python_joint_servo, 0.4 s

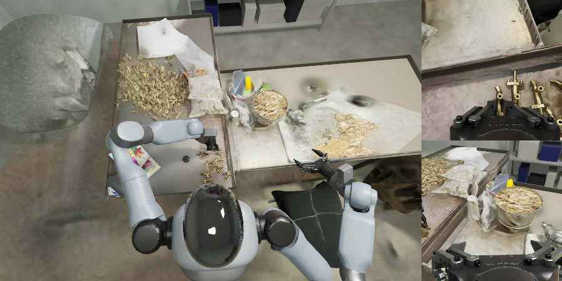R joints -128 50 109 123 50 -34 -51, 305 -441 260, 75 33 -58, 41 -91 1, 103. L joints 138 72 -76 -89 -70 17 29, 439 -51 17, -6 -41 -91, -99 16 0, 12. Camera 17 -1 1219, 37 -1 -93, -5 -100 -1
right.servo_j([-2.235, 0.876, 1.901, 2.144, 0.881, -0.598, -0.898])
right.gripper.move(0.103)
left.servo_j([2.408, 1.263, -1.323, -1.554, -1.222, 0.300, 0.502])
left.gripper.move(0.012)

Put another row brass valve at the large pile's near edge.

left.servo_j([2.288, 1.118, -1.322, -1.630, -1.288, 0.369, 0.515])
left.gripper.move(0.000)
